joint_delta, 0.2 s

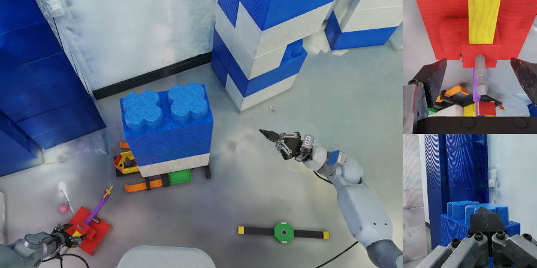R joints -23 19 -30 81 90 31 -67, 497 -229 581, 34 91 24, 93 -36 6, 0. L joints 23 -2 80 -99 117 5 2, 239 418 123, 39 -23 -89, 50 87 -1, 69. Camera 52 -42 1570, 40 0 -92, 4 -100 2

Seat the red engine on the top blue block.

L503480502518495503506501
